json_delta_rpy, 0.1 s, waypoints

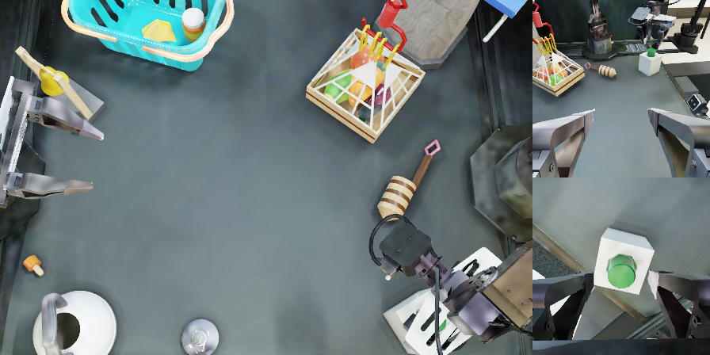R -216 -243 148, -1 1 -100, 70 -72 -1, 53. L -35 204 251, -12 -93 -34, -99 13 0, 57. Camera -242 -14 848, 29 0 -96, 0 -100 0

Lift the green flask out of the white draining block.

{"right": {"position": {"x": -8.3, "y": -9.7, "z": -20.4}, "rotation": {"roll": -0.6, "pitch": 0.2, "yaw": 0.6}, "grip": 0.90}, "left": {"position": {"x": 0.7, "y": 0.0, "z": -0.3}, "rotation": {"roll": -0.3, "pitch": 0.5, "yaw": 0.0}, "grip": 0.96}}
